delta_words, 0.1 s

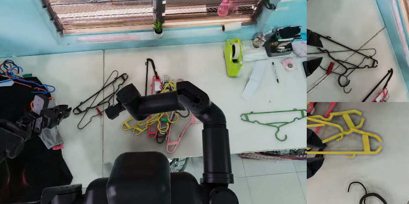R -91 1092 416, 13 99 8, -53 0 85, 17. L -419 990 385, 37 70 61, 86 0 -51, 17. Camera 1162, -1 92 39, 100 1 0

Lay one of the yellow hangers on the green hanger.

R down 9 away 1 tipaway 0 open 6 L right 0 tipaway 0 open 1
